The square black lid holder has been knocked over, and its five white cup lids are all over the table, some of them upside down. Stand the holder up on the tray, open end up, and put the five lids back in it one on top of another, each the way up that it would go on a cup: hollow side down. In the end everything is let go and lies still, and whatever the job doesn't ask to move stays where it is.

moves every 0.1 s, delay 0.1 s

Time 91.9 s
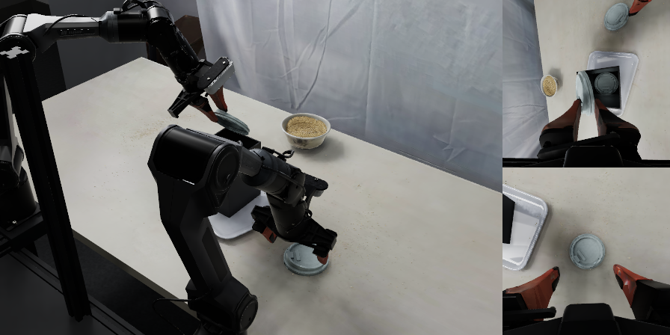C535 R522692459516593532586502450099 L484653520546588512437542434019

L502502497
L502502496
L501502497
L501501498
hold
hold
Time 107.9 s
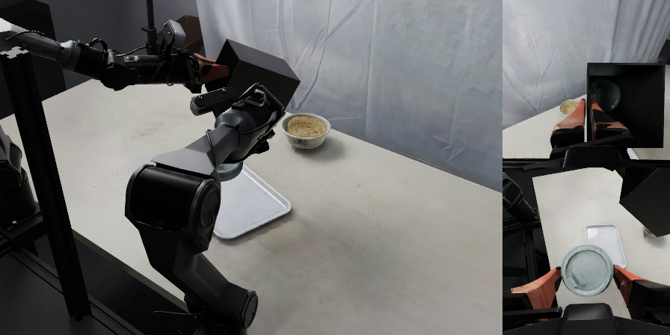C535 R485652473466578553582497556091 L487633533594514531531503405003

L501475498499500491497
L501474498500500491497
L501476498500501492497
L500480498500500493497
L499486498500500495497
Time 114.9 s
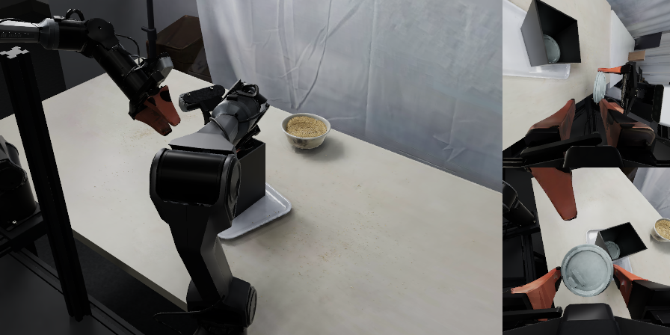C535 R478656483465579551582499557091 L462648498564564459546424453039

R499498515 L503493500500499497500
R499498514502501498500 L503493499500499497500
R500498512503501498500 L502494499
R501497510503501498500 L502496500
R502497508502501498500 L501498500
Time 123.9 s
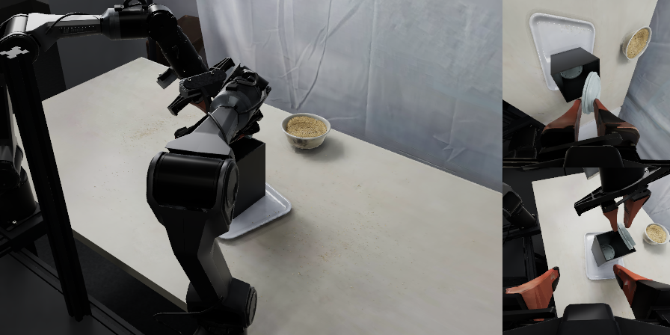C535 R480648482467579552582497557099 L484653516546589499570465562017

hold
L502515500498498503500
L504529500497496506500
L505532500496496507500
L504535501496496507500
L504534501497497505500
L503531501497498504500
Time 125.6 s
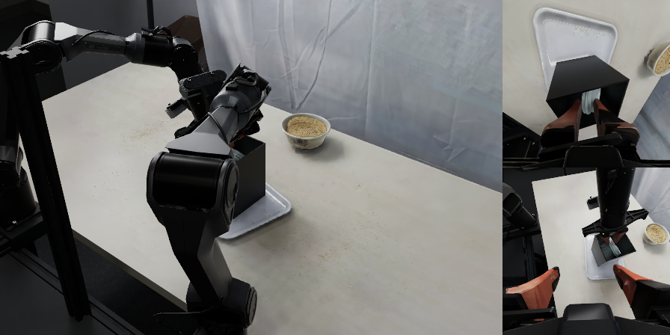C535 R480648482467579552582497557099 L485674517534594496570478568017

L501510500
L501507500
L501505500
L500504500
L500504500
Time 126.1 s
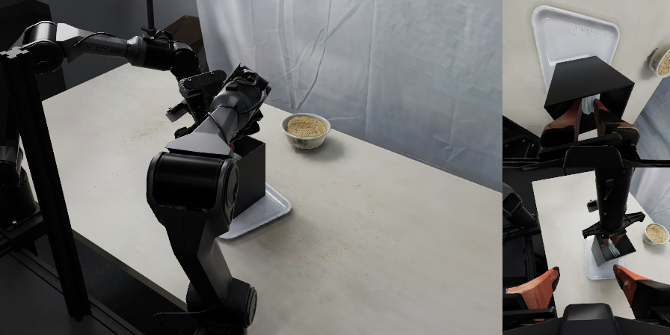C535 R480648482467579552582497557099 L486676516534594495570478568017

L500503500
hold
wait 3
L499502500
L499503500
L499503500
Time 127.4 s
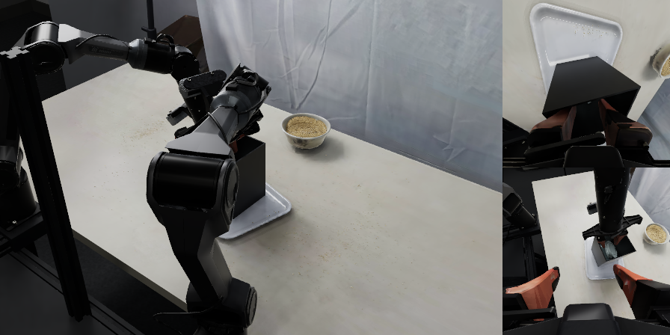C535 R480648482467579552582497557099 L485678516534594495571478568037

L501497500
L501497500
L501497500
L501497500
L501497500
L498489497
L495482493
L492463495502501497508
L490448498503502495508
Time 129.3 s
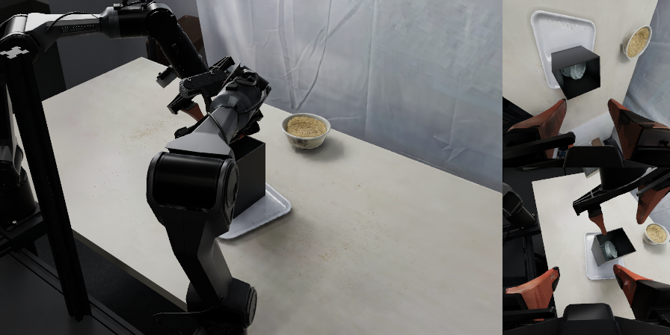C535 R480648482467579552582497557099 L484651516546589499570465562069

hold
hold
hold
R503500494 L498503500505506502495
R507500488 L497507501510512503495
R508501483 L496509500513516504491
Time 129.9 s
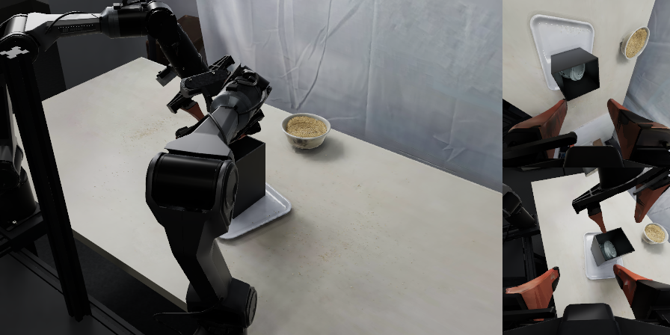C535 R482647481468578554583496555099 L484651517545589501573463557065

R506504480 L495511499514518505493
R502505485 L494513498514519506491
R499505491 L494514498515519507494
R497505496 L493514498515519507491
R496505497 L494514498514518507494
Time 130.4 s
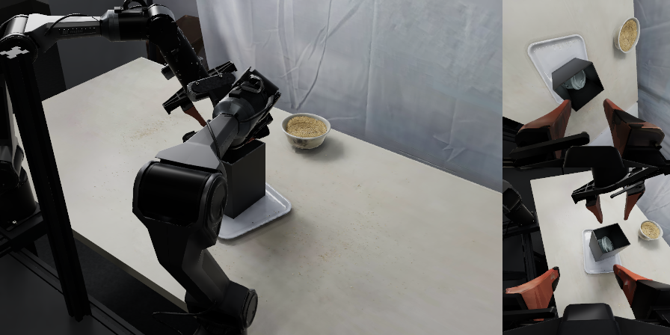C535 R485647477469578554583495556099 L482655518539591509588459525048

R496505497 L494514498514519508491
R496504497 L494513498514519508494
R497503498 L493514499514519508491
R498502499 L493514499513519508494
L494513499513519509493
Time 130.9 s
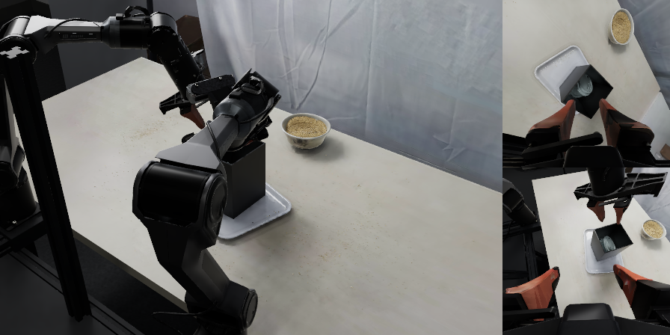C535 R484648476467578553582497556099 L479658518534592517594467494035

L494512499513519508500
L494513499513519509500
L494513499513519509500
L494512499513519509500
L494513499513519510500
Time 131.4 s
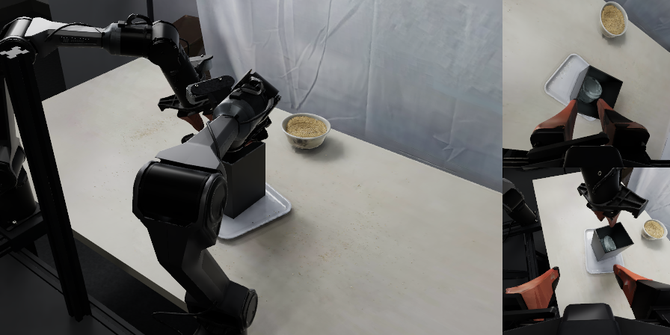C535 R484648476467578552582497557099 L477661519529592526591481464032

L494513499512519510500
L494513499512519510500
L496518501509518511500
L499524504507517513500
L503532507502511511500
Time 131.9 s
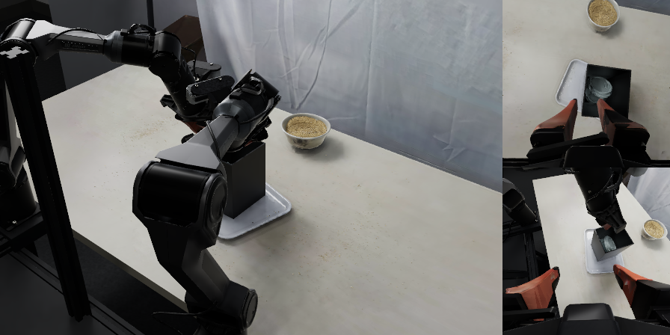C535 R484648476467578552582497557099 L476666519524592531582498442032

L506535509498506509500
L508532509497502504500
L510529507
L508518502
L504511500
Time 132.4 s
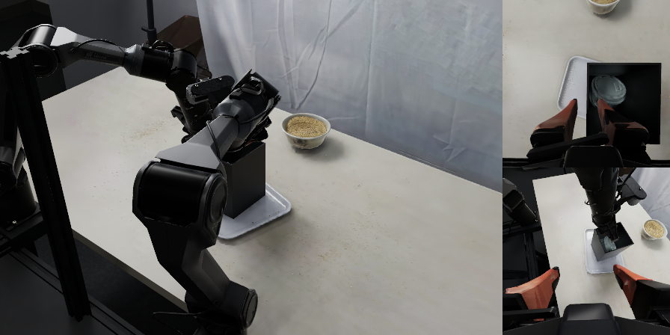C535 R484648476467578552582497557099 L478677523518594529578504438032

L502506498499500499468
L501504498499499499468
L500505498498499500483
L500505498
L500505498
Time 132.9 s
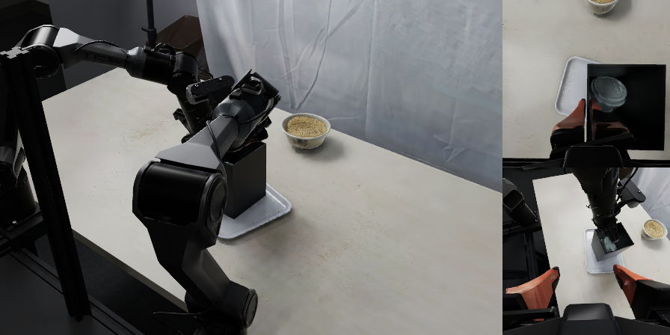C535 R484648476467578552582497557099 L479678523519594528578503438004

L499504498
L501489501503502498497
L502474503506504495497
L502474503506504495497
L503466505509507492497
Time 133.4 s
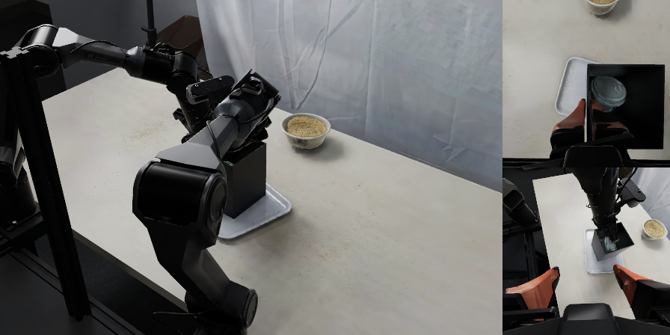C535 R484648476467578552582497557099 L478677524520593530577504437003

L506457505511510488497
L509454505512513484497
L512454504512514482497
L513457503511515482497
L513459503510516482497
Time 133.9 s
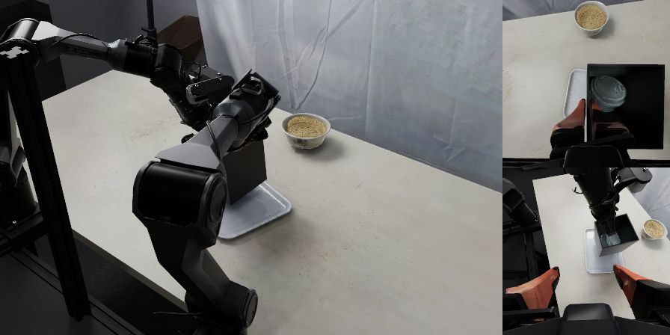C535 R484648476467578552582497557099 L478668526535586537568504426003

L512459502510517481497
L512459503510517481497
L512458504509516480497
L512457505509516480497
L512455504508515479497
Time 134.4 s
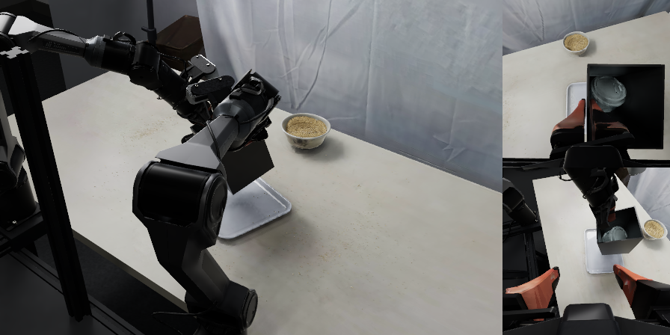C535 R484648476467578552582497557099 L480660527558574535548504412003

L512454503508515478497
L512453502507513476497
L512451502507512475497
L512449502507509473497
L512447502507507472497
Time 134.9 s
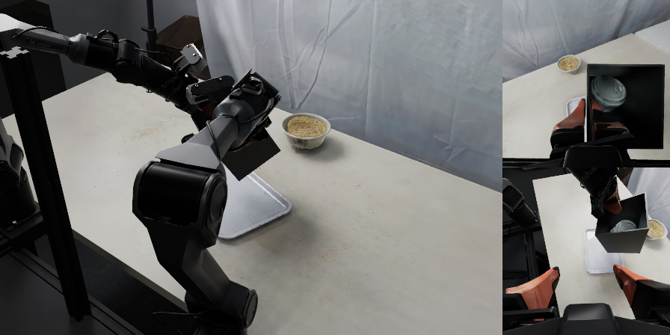C535 R484648476467578552582497557099 L482654529575560529534503406003

L512445503506505471497
L511444503507503470497
L510443503507502470497
L508442504508500470497
L506449504505499476497
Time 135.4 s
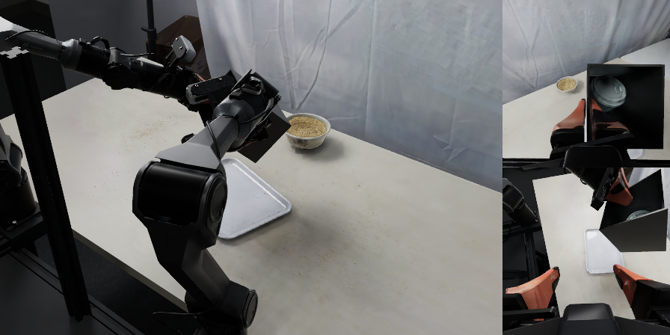C535 R484648476467578552582497557099 L485646530589536528530501405003

L504449504505499477497
L504450504505500477497
L503451503505500477497
L503455502504500481497
L503459501503500483497
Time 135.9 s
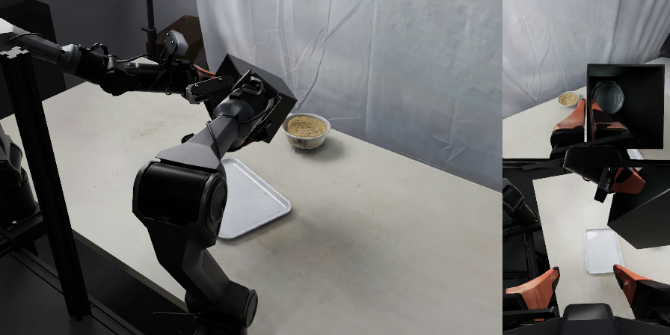C535 R484648476467578552582497557099 L486638531594518530530501405003

L503462502503500483497
L502462502503500482497
L502461502504500482497
L502460502504500482497
L501463501503500485497
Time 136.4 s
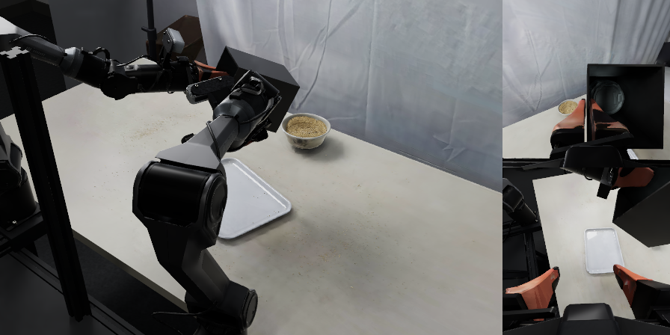C535 R484648476467578552582497557099 L487635532595507531531501405003

L500466501502500487497
L499469500502500489497
L499470501501500490497
L500470500501500490497
L500470500501500490497
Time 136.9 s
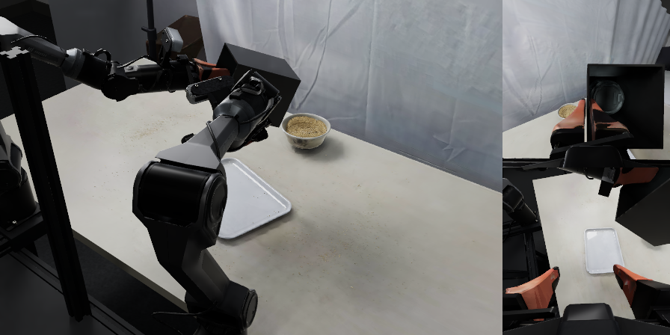C535 R484648476467578552582497557099 L487634532595505531531501405003

L500472500501500491497
L499477500501500493497
L499485500500500495497
L499493500
hold
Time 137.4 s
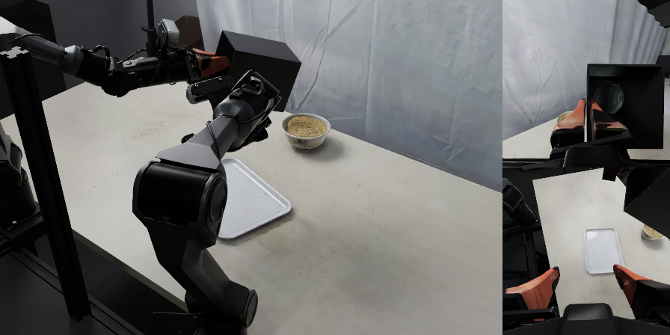C535 R484648476467578552582497557099 L488627532595497531531500405003

hold
hold
L498508499498500507497
L497516497496500513497
L496523497495500518497
L496527496494500521497
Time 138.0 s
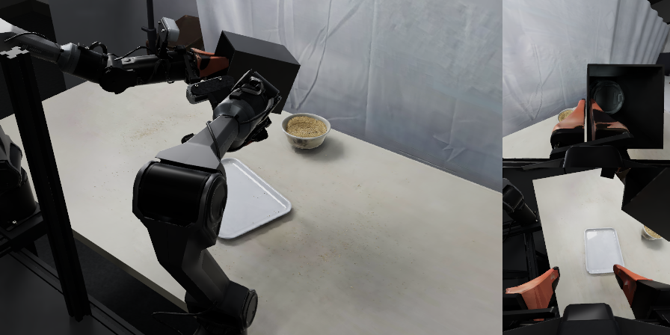C535 R484648476467578552582497557099 L486630532595510531531500405003

L495528495494501521497
L495528494494501521497
L494528494495501521497
L494528494496501521497
L494528493495499521497
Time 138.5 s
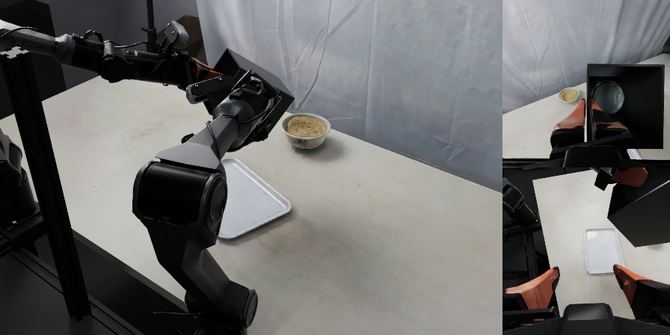C535 R484648476467578552582497557099 L484640531588537530532499405003

L494528492495498521497
L494529494494496521497
L494532495495494521497
L494533496494491520497
L493532497495489520497
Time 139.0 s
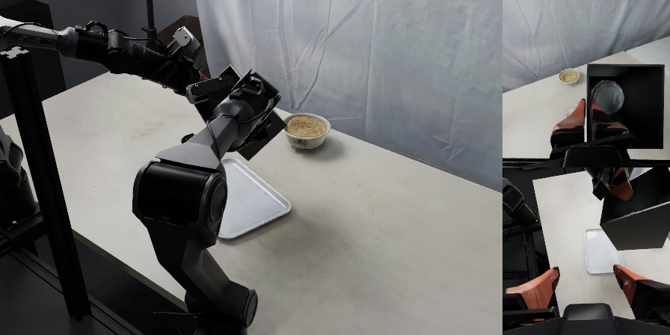C535 R484648476467578552582497557099 L482648529575559531540498408003

L493530498495488519497
L492529499495487518497
L492528499494486517497
L491528499494486517497
L490528499494486517497
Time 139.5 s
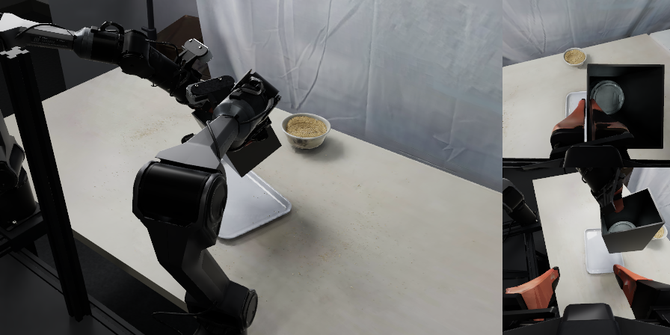C535 R484648476467578552582497557099 L481655527558573536555497417003

L489529498494486517497
L489530498493487517497
L488530497492487517497
L487530496490488518497
L486531495490488518497
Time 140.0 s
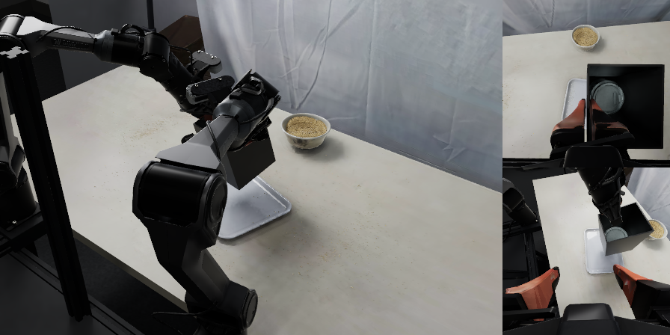C535 R484648476467578552582497557099 L479663526537586534571497430003

L485533495490489518497
L484535496490490517497
L485535498494493514497
L486534500497496511497
L488530501499499509497
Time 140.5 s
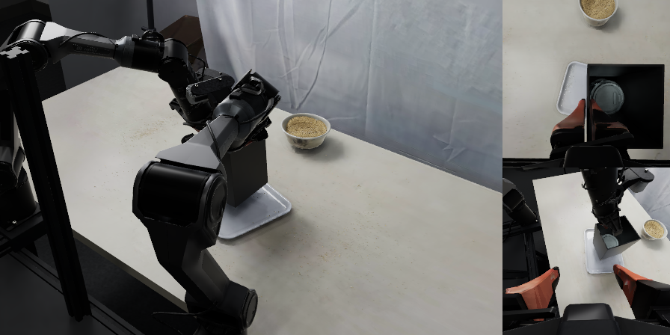C535 R484648476467578552582497557099 L478672524524593527578498438003

L489527501500500507497
L489521501501500507497
L490515502501500506497
L490512502501501506527
L490511502501501507527
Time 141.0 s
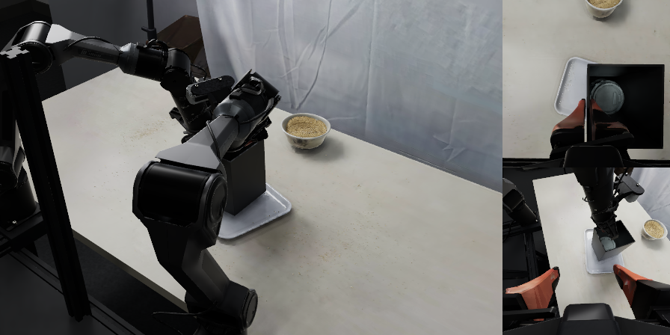C535 R484648476467578552582497557099 L478676524525593527579497438019

L488512502501501507518
L486513502501501509500
L486513502501501508500
L488511502501501507500
L492509501501501505500
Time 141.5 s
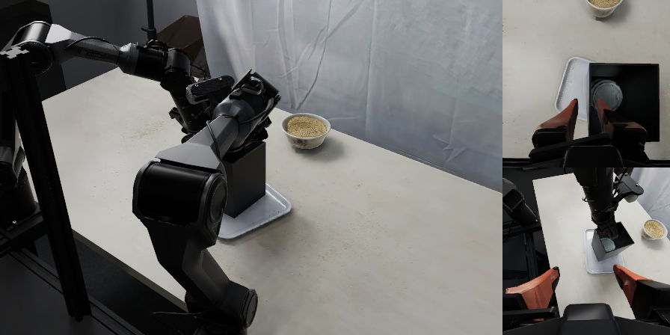C535 R484648476467578552582497557099 L476677524521594527579500438029

L492490497501500503500
L491472493
L490458488504500498517
L491450485507501493517
L491452483510501489531
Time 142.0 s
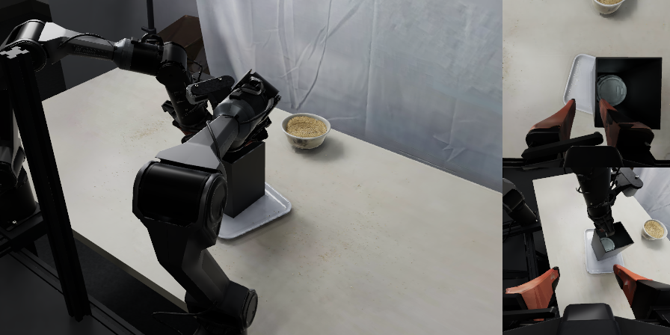C535 R484648476467578552582497557099 L472667521521592532578504438052

L491457484511500487524
L493473489508499491511
L497486494504499495500
L499494497
L499496498
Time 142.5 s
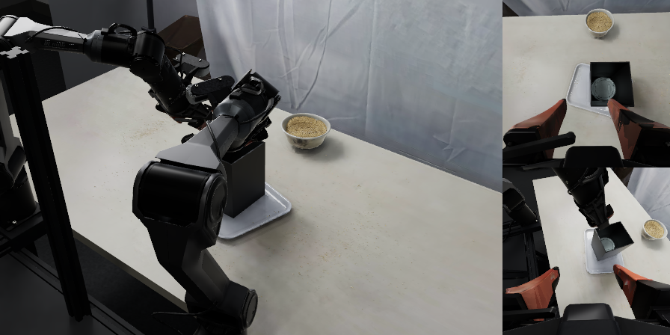C535 R484648476467578552582497557099 L470659518528587540578504438069

L500496498
L500496498
L500497498
L500498498
hold
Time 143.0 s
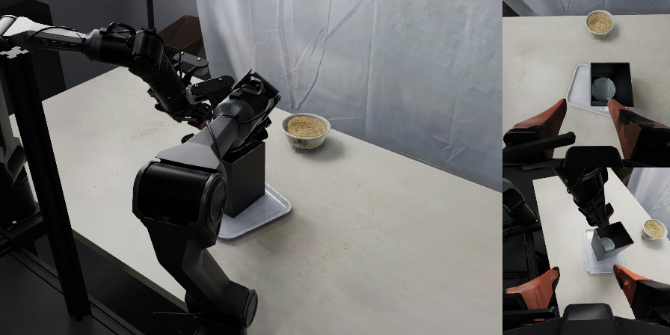C535 R484648476467578552582497557099 L470658518529587540579503438069

hold
hold
hold
hold
hold
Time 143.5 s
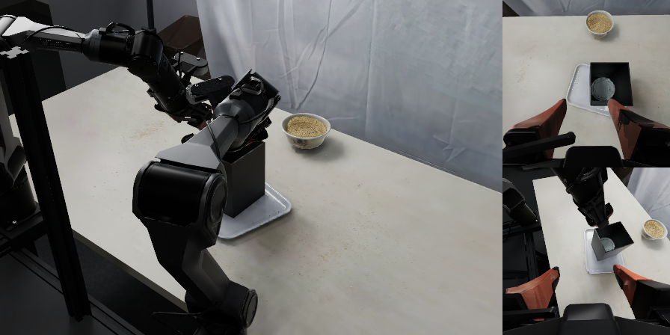C535 R484648476467578552582497557099 L470658518529587540579503438069

hold
hold
hold
hold
hold
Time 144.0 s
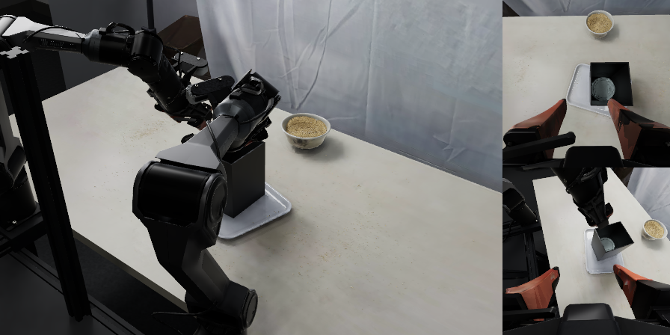C535 R484648476467578552582497557099 L470658518529587540579503438069

hold
hold
hold
hold
hold
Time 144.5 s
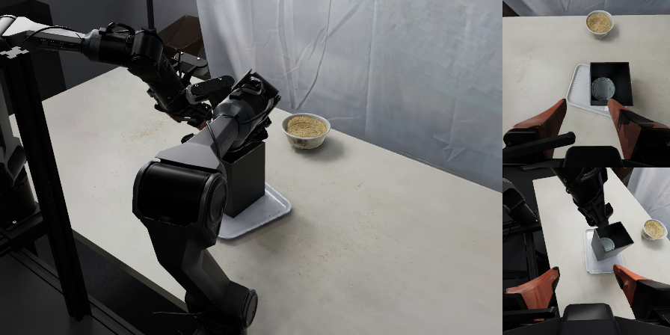C535 R484648476467578552582497557099 L470658518529587540579503438069

done
